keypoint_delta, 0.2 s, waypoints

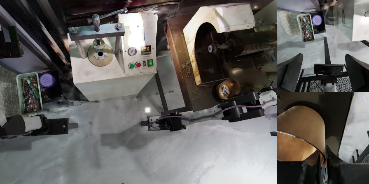R 676 1007 145, -4 99 16, 20 17 -97, 7. L -377 726 264, -2 88 47, 100 -1 7, 87. Camera 1027, 14 98 17, 99 -14 0

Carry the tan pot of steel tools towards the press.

R500497499500501493498499507
